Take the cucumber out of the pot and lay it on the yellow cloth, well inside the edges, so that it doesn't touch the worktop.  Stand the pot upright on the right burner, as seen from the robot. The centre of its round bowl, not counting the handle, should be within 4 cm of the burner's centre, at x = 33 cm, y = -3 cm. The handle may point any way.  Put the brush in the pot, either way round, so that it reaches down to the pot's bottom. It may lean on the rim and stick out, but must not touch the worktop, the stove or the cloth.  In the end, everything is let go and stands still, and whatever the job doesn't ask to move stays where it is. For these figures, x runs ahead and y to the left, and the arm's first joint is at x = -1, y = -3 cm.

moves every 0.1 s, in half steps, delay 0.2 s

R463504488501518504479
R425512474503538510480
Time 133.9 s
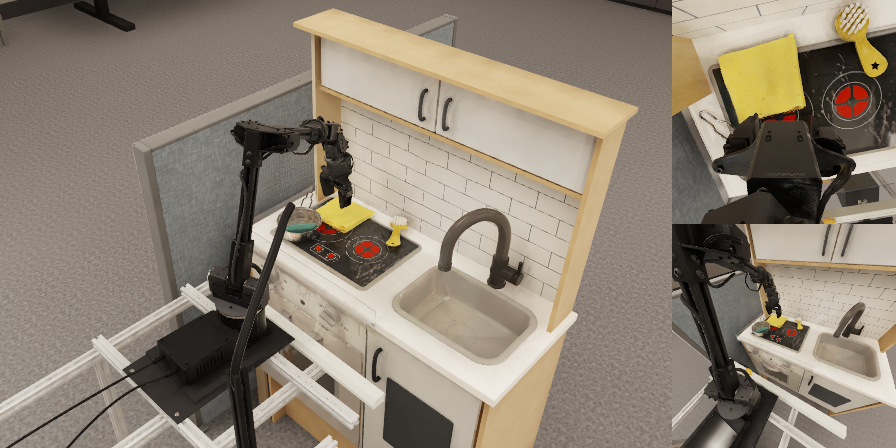C537 R499706546508600501443504582056

R409518467503544511489
R407520468503546511500
R432522475500530508500
R457524482501512504500
R479514492501506502500
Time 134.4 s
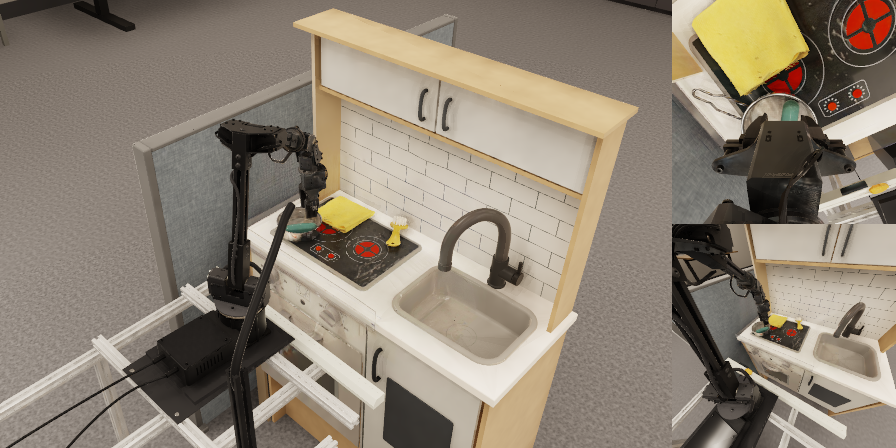C537 R483710540502600501473500596037

R491506492
hold
hold
hold
hold
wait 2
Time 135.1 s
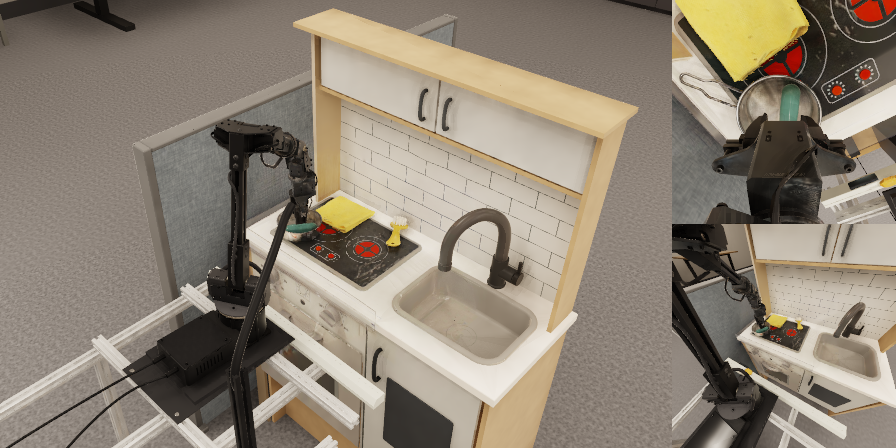C537 R479713539502600501476499597037

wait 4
R499522498
R499544498498498501500
R499544498
R499540496
R499530498
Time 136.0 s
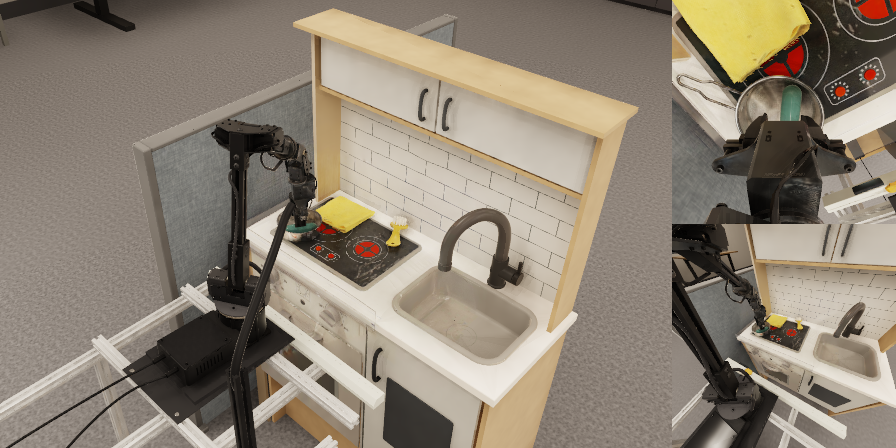C537 R479715539502600503476498597037

R499524498
R499518498498498501476
R500512500498498501476
R500510500498500501487
R500508500498500501490
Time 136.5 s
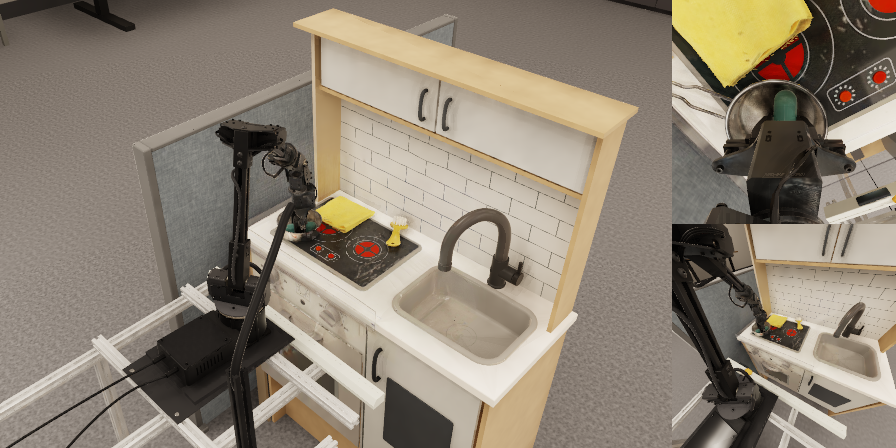C537 R479720539501600502476499597025

R500508500500498500490
R500508500500498500490
R502480508
R505452515502500499490
R513440515
R525434520
R519454513
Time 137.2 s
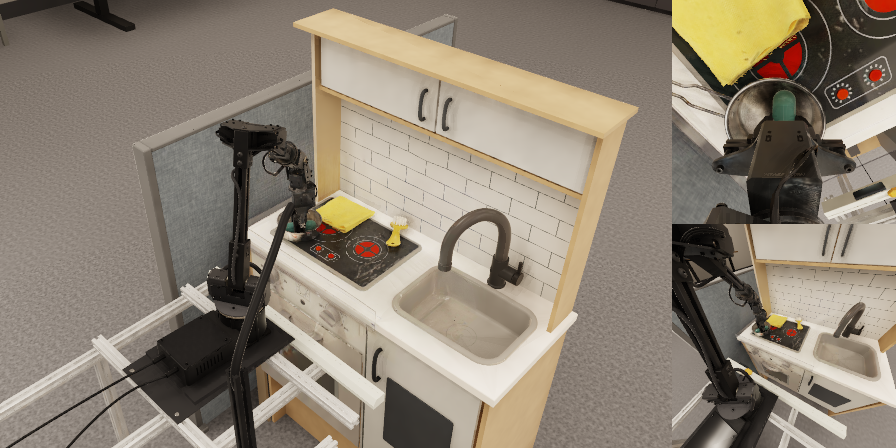C537 R479718539500600499476501597024

R511476507
R505486503
R502488501
R502488501
R502488501
R502490501
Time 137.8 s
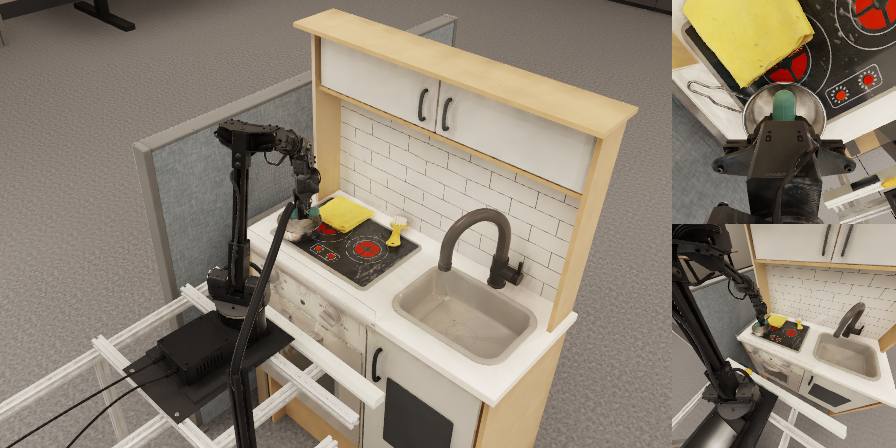C537 R480712541501600500476500597024

R502494501
hold
hold
hold
hold
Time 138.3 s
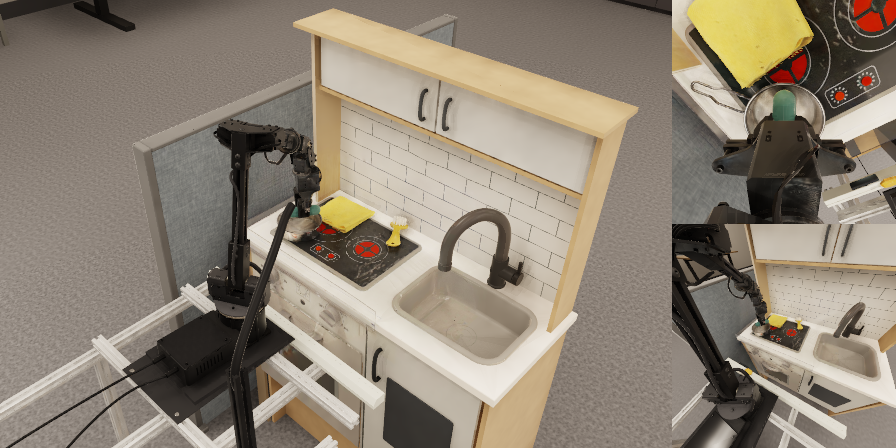C537 R481711541501600501476499597024

R526502517498494501490
R552508533496490501490
R582510550498488501490
R598518554496484501490
R580534545498488501490
R557550531496492501490
R527554513494496502490
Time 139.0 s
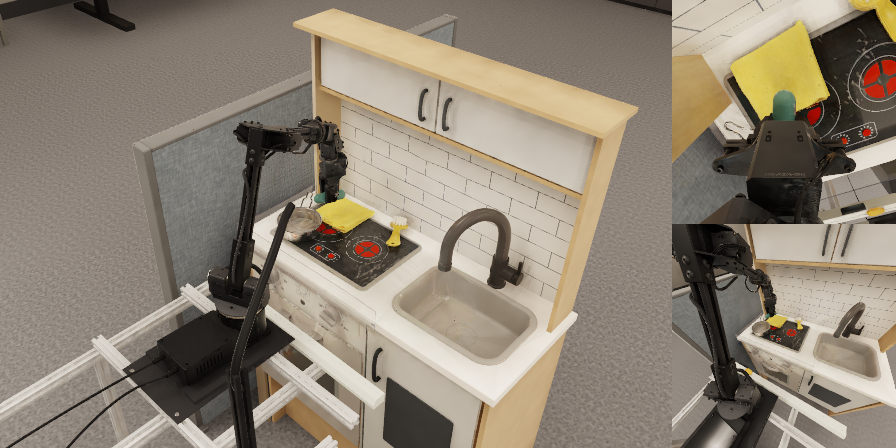C537 R497709553502600503463498593024

R509552503
R501540498
R497532497
R498524494498500501514
R498520494499500502513
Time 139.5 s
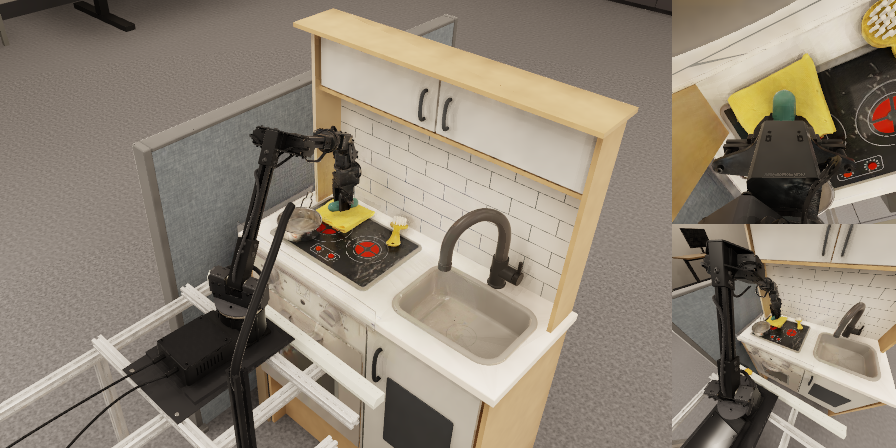C537 R502717556501600501461499592024

R496518495499500502509
R499516496
R499514496
R497516497
R497514497
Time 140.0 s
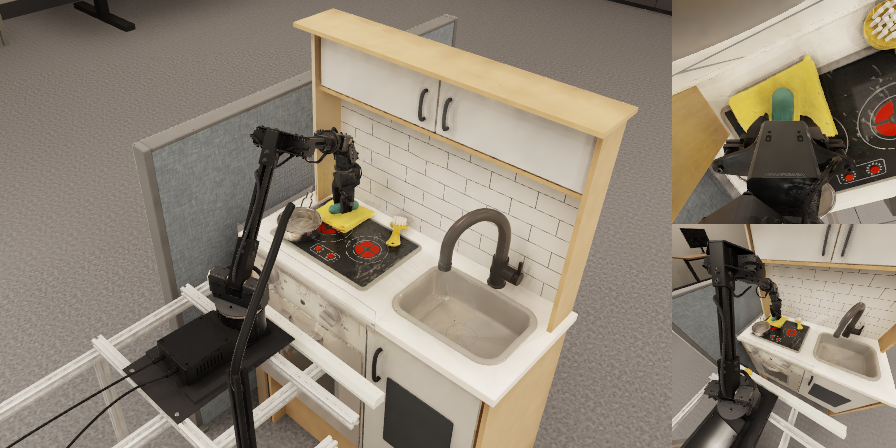C537 R503718556501600502461498592035

R497512497
R499506498
hold
hold
R508462500501492498508
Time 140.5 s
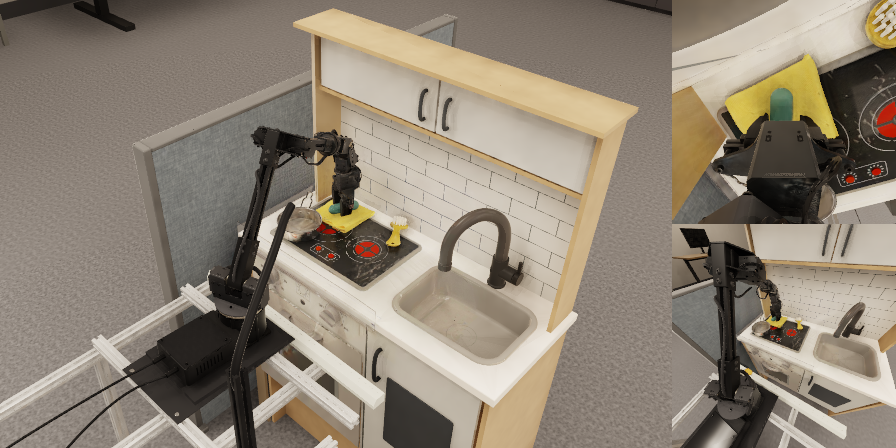C537 R502719556501600502461499592035

R518422497503486497508
R539436476501468498500
R559456459503450497500
R564480449500448500500
R565488451500450500500
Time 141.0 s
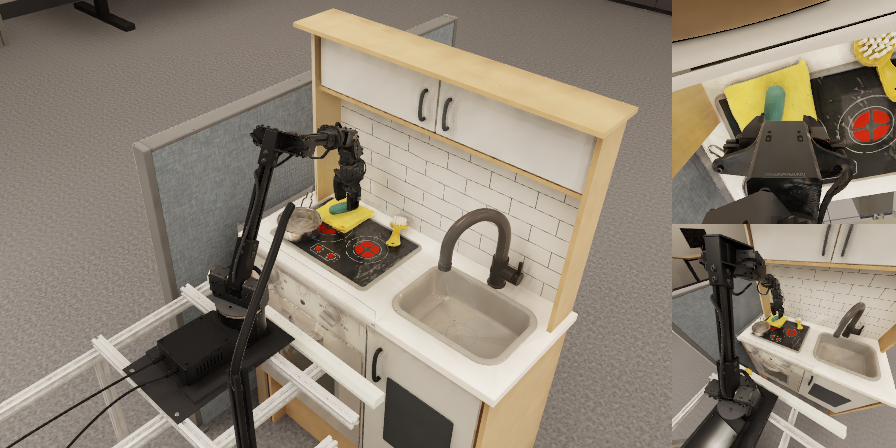C537 R506713553501600501442499582042

R563494452500448500500
R561496454498448501500
R562500456499454498500
R565508458501458498500
R550512470501474498500
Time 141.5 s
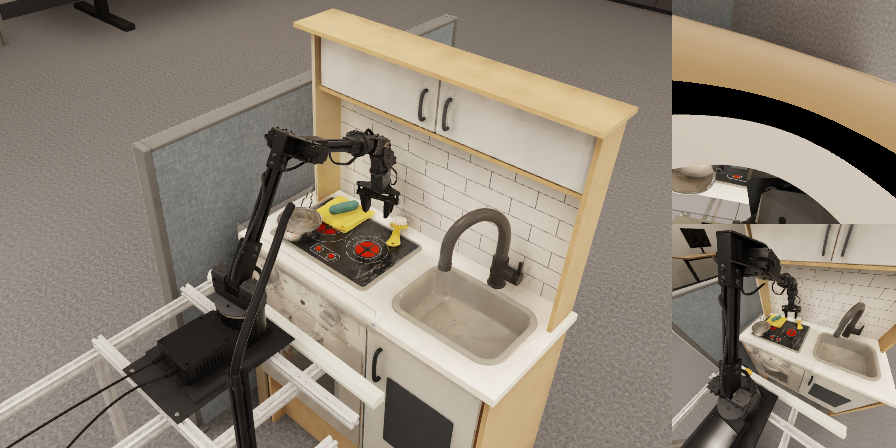C537 R522711541501600501409500542042

R535518479499492498500
R519510492
R508500500
R505496503
R503496503
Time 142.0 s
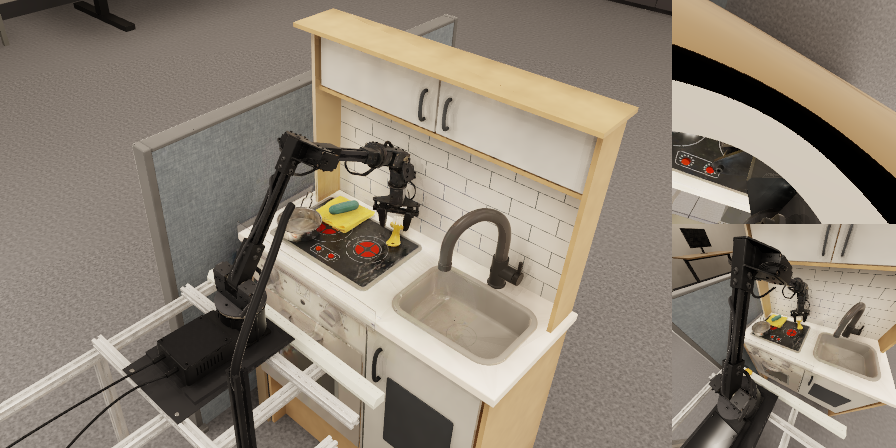C537 R530715535500600500403500526042

R505494503
R503494503
R503496503
hold
hold
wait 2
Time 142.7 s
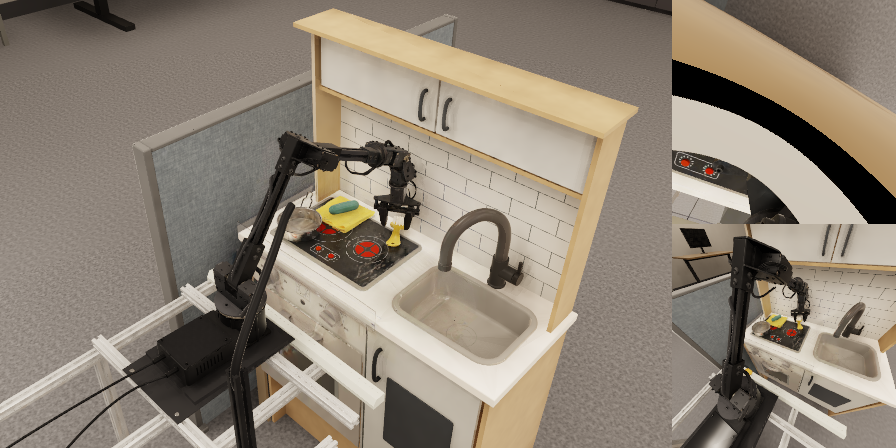C537 R531715535501600501403501526042

R498526494498498501500
R497552489496498501500
R495552489
R491544490495500506500
R494524493497500503466
R496512495498500501466
R496508495498500501479
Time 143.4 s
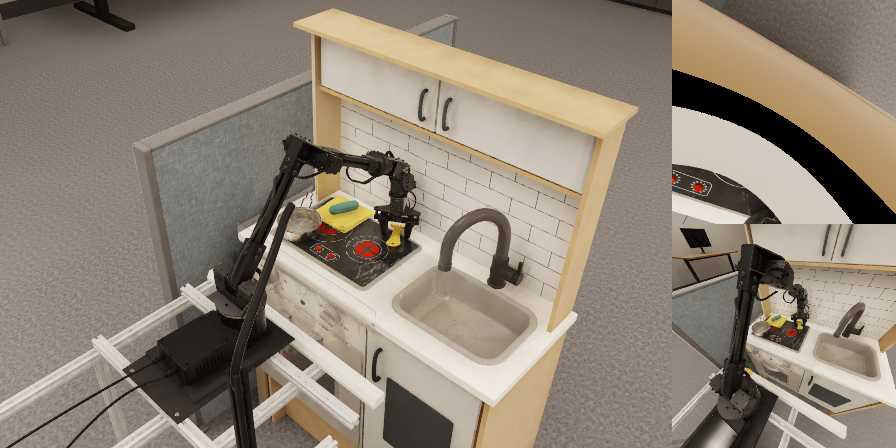C537 R531722536502600502403501525036

R496508495499500502488
R496506495499500502488
R494508495497500503488
R496508495
R496506495
R493478496498500501490
R493448496
R480434504
R472428512
R481450512
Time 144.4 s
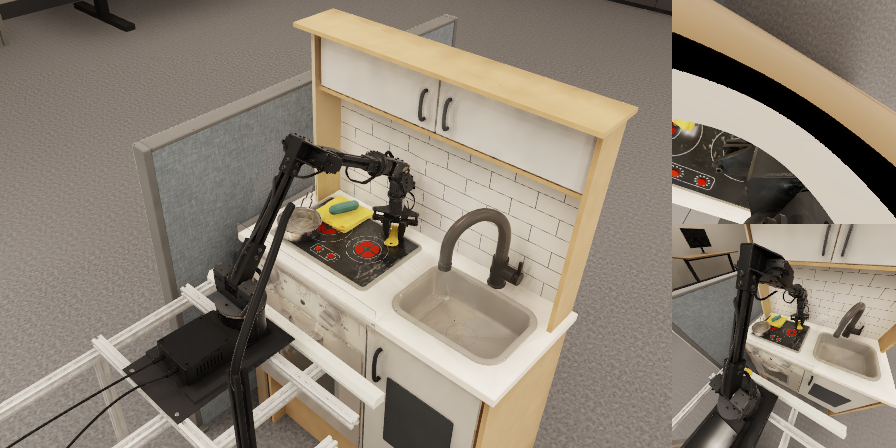C537 R530720534500600500403500525022

R490474509
R495488504
R497488503
R496490501
R497490503
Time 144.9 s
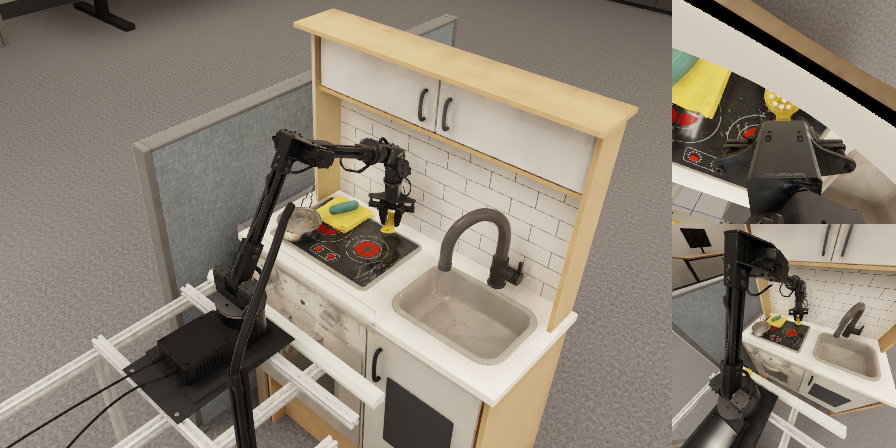C537 R528713535501600501403501525022

R499490502
R500492500
R501494502
hold
hold
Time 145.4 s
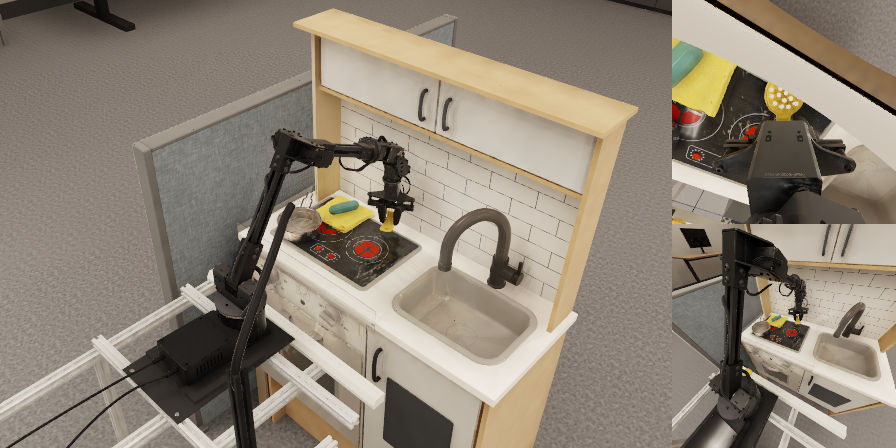C537 R528712535501600500403501526022

hold
R473488500496496499490
R442478501488492502490
R405478504482486503490
R383488506478480503490
R372496505471476502490
R375498506471476502490
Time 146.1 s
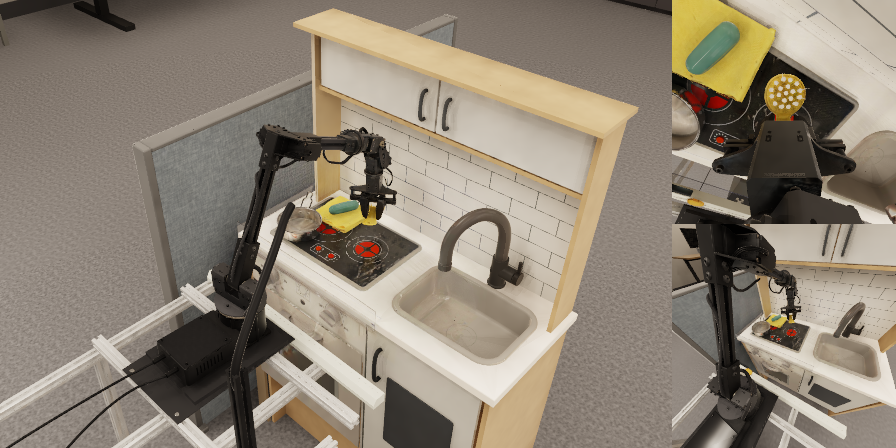C537 R515708535500600491402502521022

R375500506474476504490
R378502505476478503490
R409528504482484503490
R439550506489488503490
R467548502494496502490
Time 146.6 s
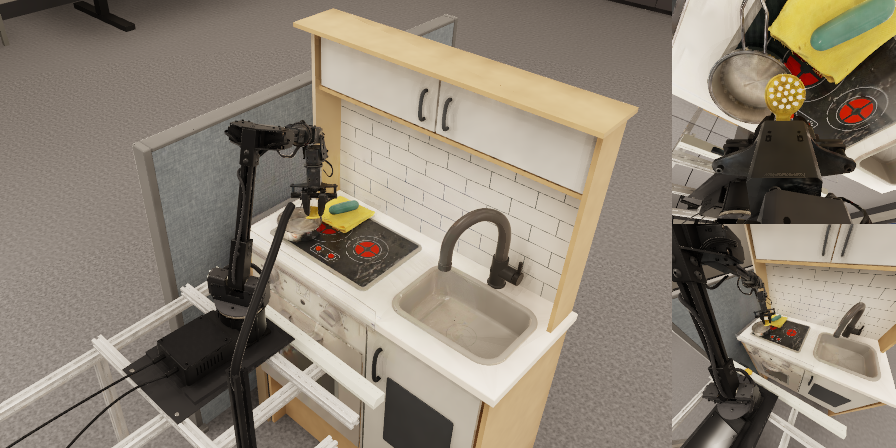C537 R485708536501595469400502503022

R485546500
R495534497
R498526499
R498520499499500502514
R498516499501500502512
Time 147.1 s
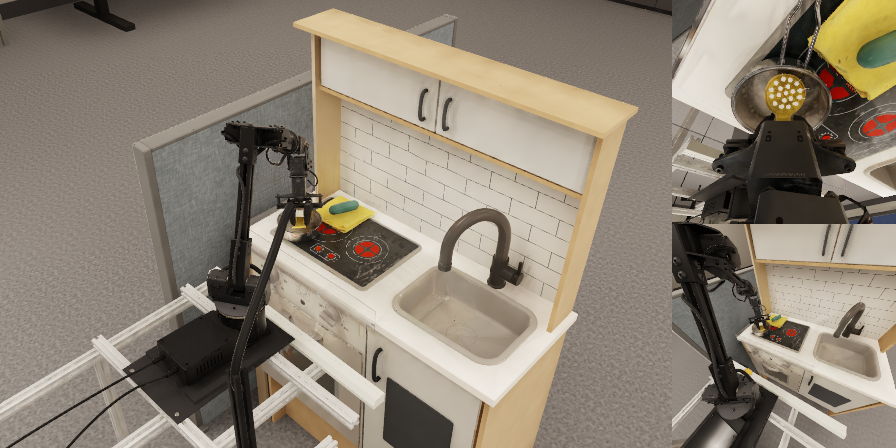C537 R480715536502594465400502500022

R498514499501500502508
R498512499
R498510501
R498510501
R498508499
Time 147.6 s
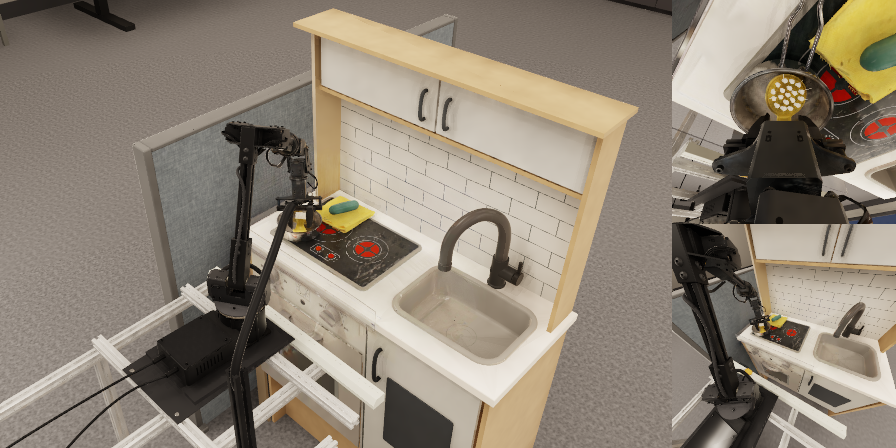C537 R480716536502594465400502500032

hold
hold
R507468502505504503491
R516436504511506503491
R527448506529516506494
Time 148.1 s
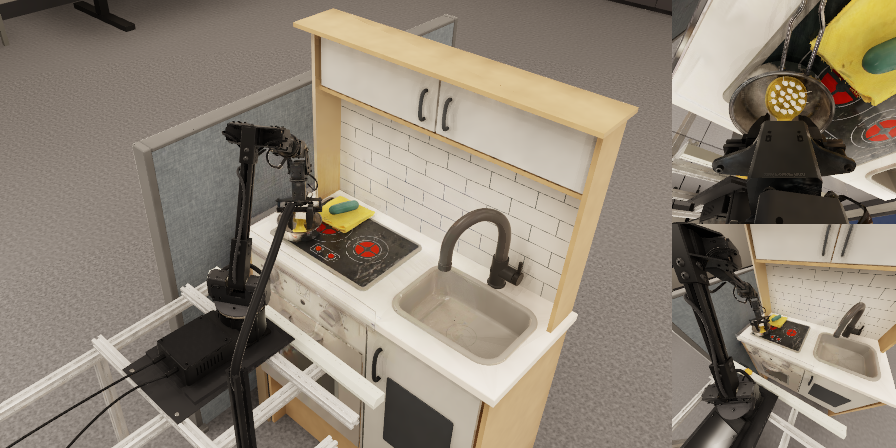C537 R480717536502594465400502500031

R536466508543526510500
R548488506548532513500
R549502504545530511500
R542512500530522508500
R532522497512512505500
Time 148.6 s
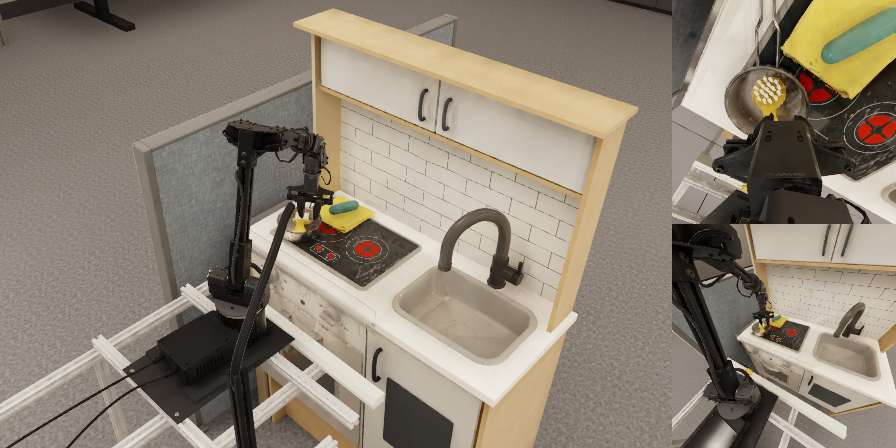C537 R485712539490599493401492514024

R516514497503506503500
R506504498
hold
hold
hold
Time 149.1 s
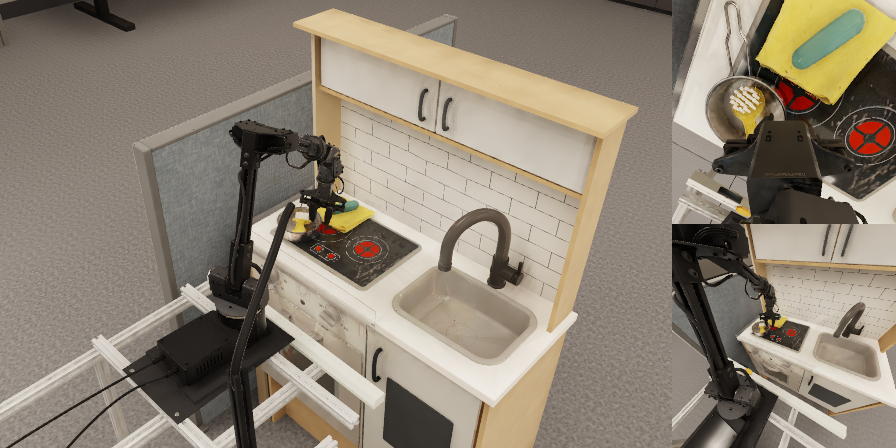C537 R490714539488599503403488520024

R495518497501510502500
R491536497500520500500
R491534497500512500500
R493526498
R496512501500500500476
R499506502500500500476
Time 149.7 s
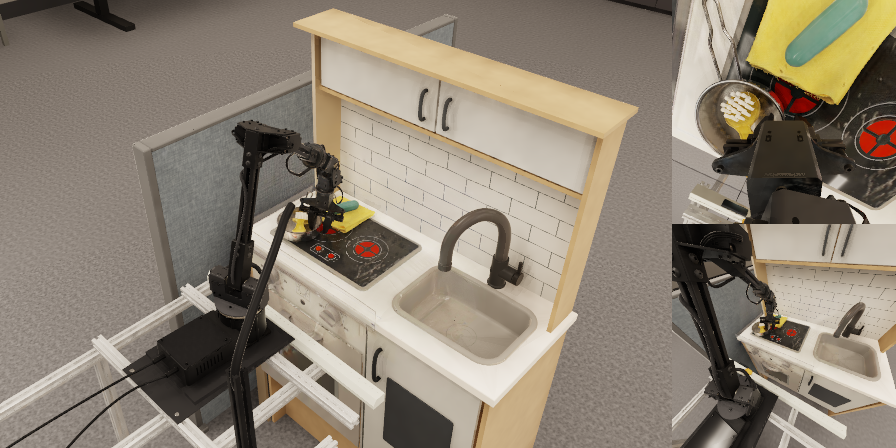C537 R490719538488599505405487528024

R499502502500498500490
R498502501500498500494
R501502502500500500494
R501502502500498500494
R505476503501500498494
R511450507503500495494
R514440504
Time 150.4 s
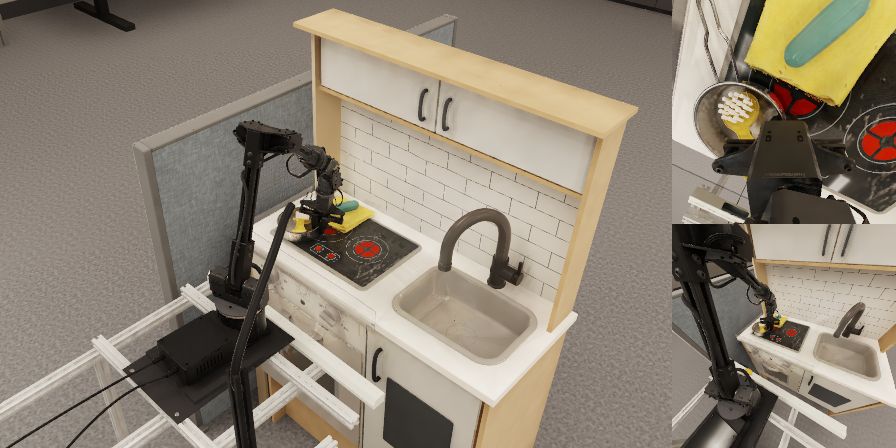C537 R490720538487599505405486528007

R518438499
R515454502
R513474500
R506484500
R504486501
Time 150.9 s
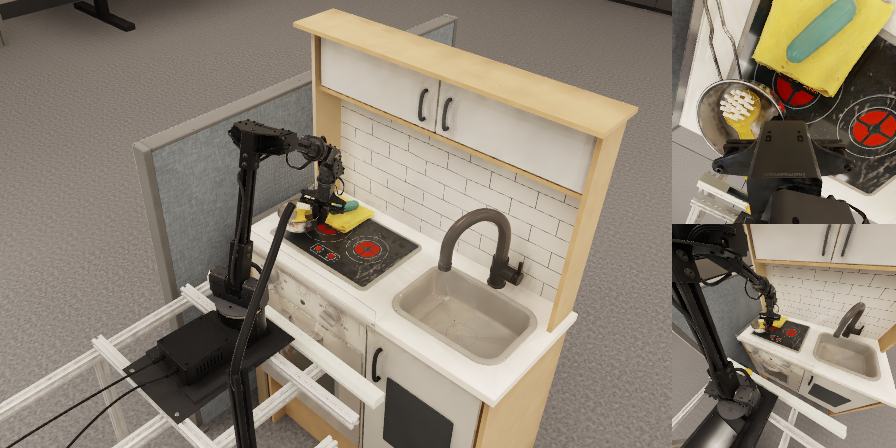C537 R490713537487599504405486528007

R506486500
R507484502
R504488501
R502494501
R502496501
hold
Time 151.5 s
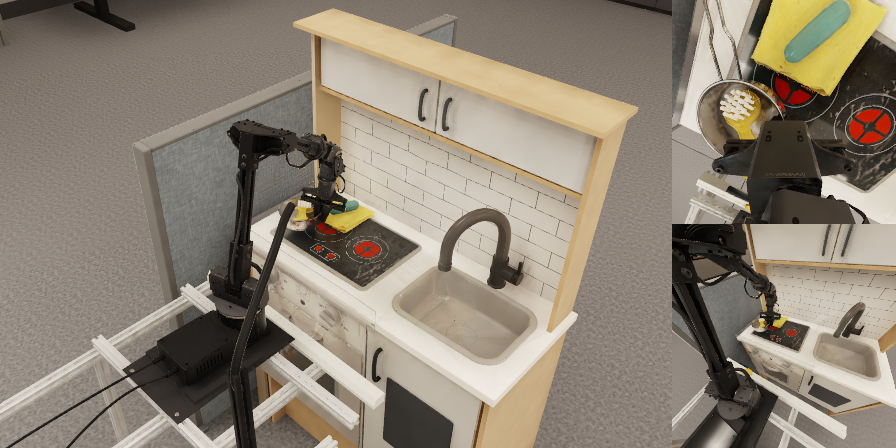C537 R491712537488599505405487527007

hold
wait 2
R527506486499498502494
R556510473497498503494
R590508458
R610506448
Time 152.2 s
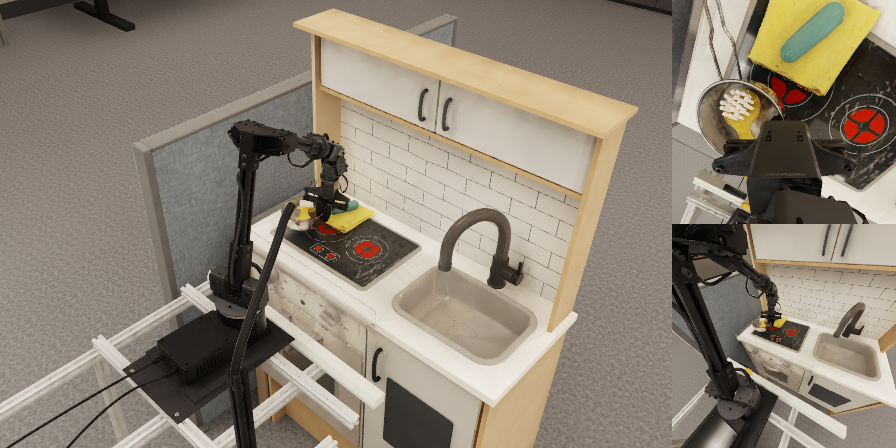C537 R494711536488599505404487526007

R614508443498506501494
R614510443499506502494
R587528457499504502494
R566546470
R530552483
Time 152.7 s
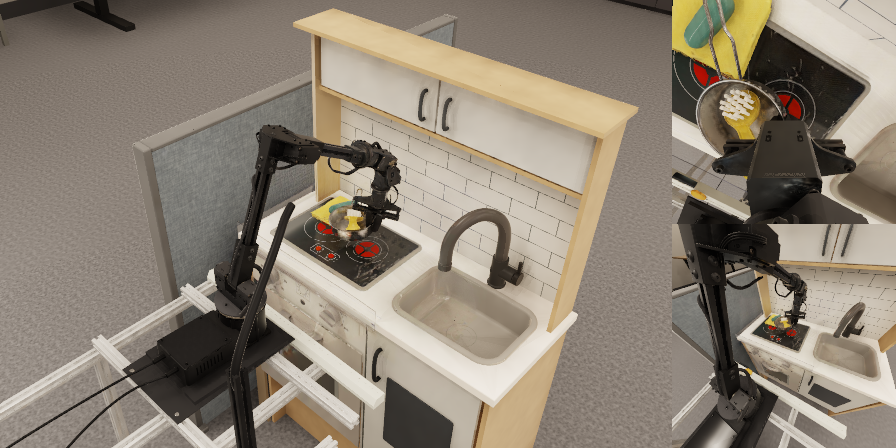C537 R520710525489599506404487527007

R505550490
R495538497499500502494
R493530498
R493524496499500504523
R495518497499500502523
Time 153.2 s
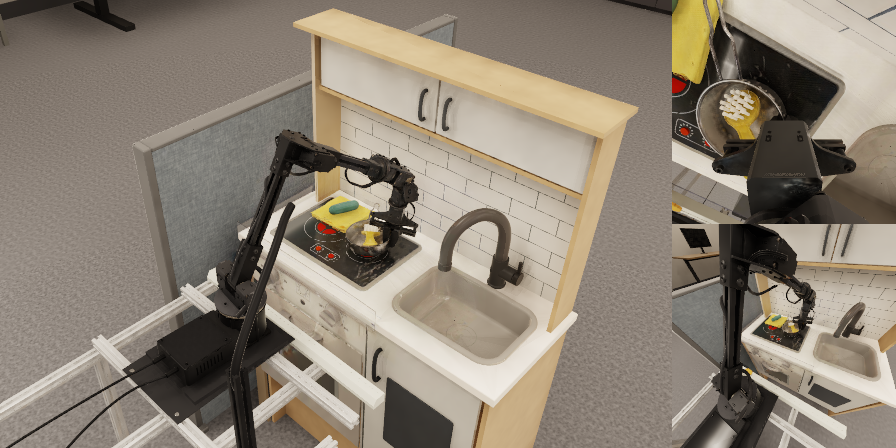C537 R527717523489599506405488528007

R496514499499500502517
R496514499
R496514499
R496516499
R496512499
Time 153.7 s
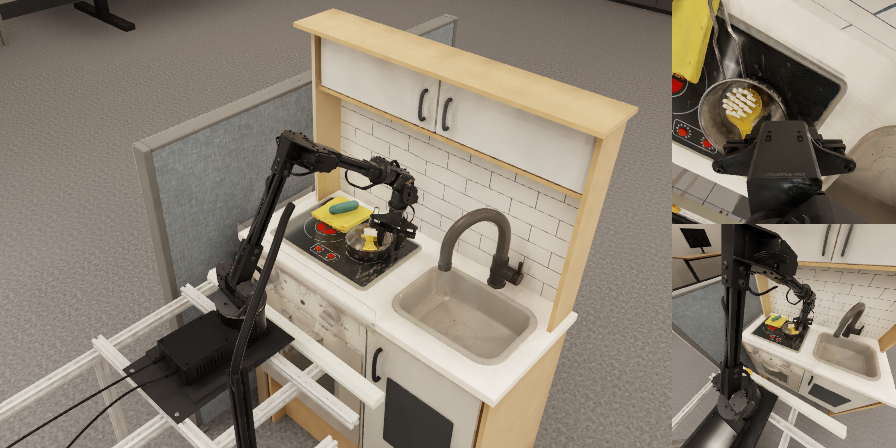C537 R526718522488599505405487528028

R496506499
R498504499
hold
hold
R509464502501500498500
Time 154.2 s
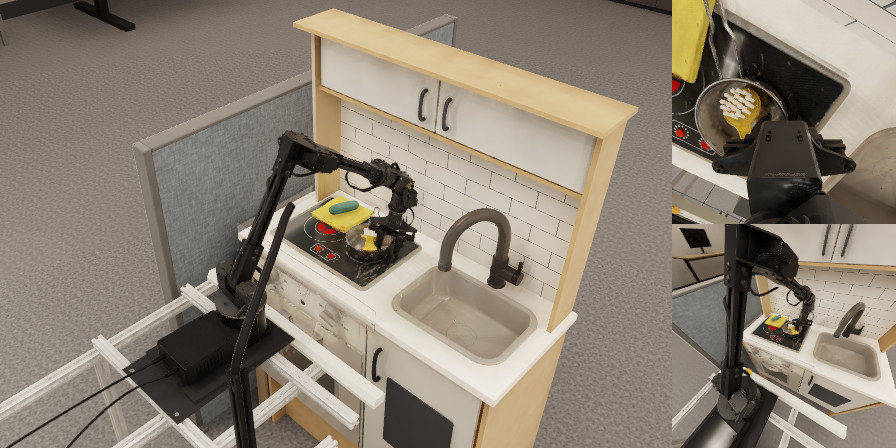C537 R526720522488599505405487528028

R515428502501500496500
R507420475499500498528
R507416454501498496528
R504444444501500498516
R501468449
R499484469
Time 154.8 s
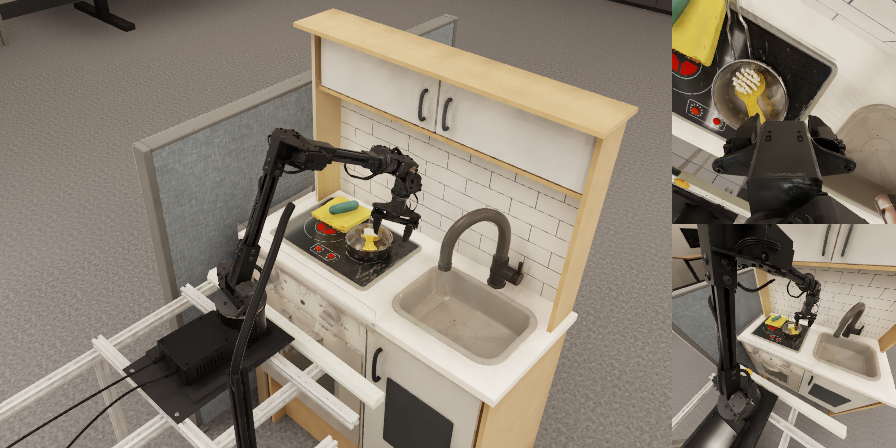C537 R527708518488599505405487527054

R500488487
R501490498
R499492498
R499492496
R499494498
hold
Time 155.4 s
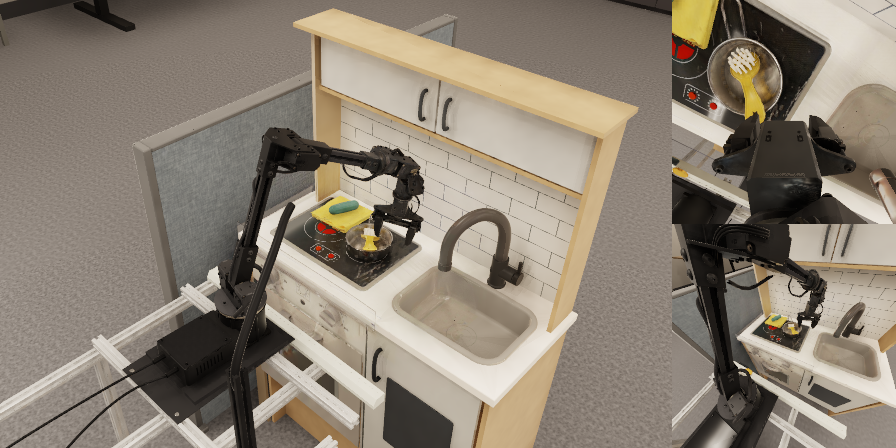C537 R527705513488599506405487528055

hold
hold
hold
hold
hold
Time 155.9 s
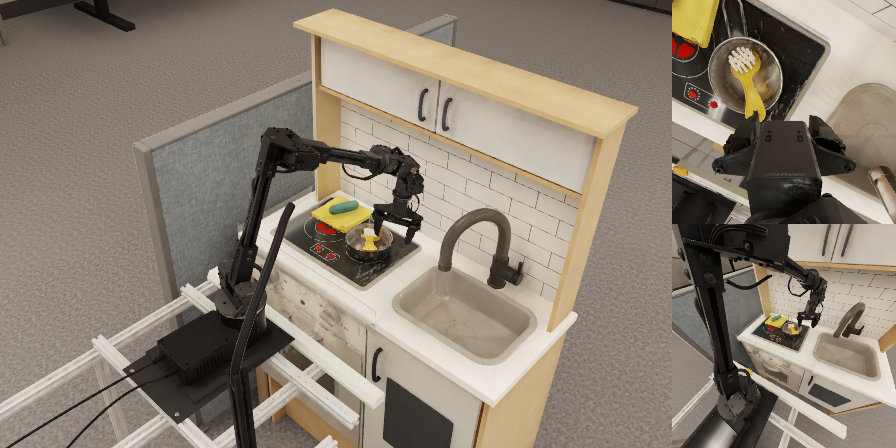C537 R527705513488599505405487528055

hold
hold
hold
hold
hold
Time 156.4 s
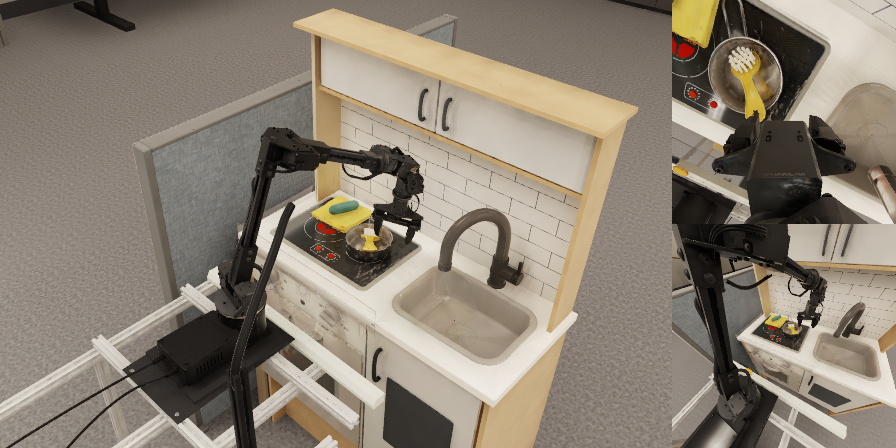C537 R527705513488599505405487528055

hold
hold
hold
hold
hold
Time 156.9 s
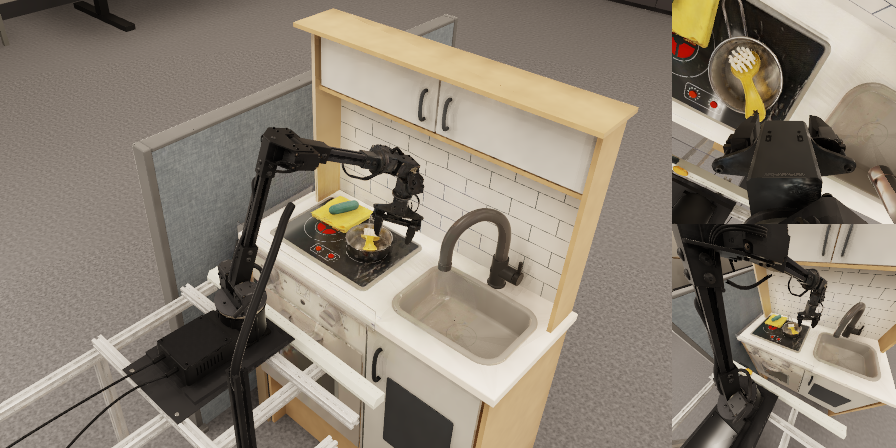C537 R527705513488599505405487528055

done
